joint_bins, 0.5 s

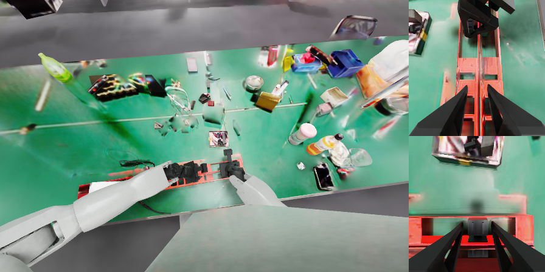R joints 22 -20 29 109 -47 -43 -46, 328 -104 23, 42 1 -91, 1 -100 0, 53. L joints 25 51 -80 -106 14 24 24, 304 54 41, 1 -57 -82, -100 -2 0, 38. Torso joints -274. Base. Head -8 66. Camera 168 50 848, 40 -6 -91, -14 -99 0

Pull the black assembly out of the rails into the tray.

128 128 128 128 129 128 128 30 128 128 128 128 128 128 128 113 128 128 128 128 128 128
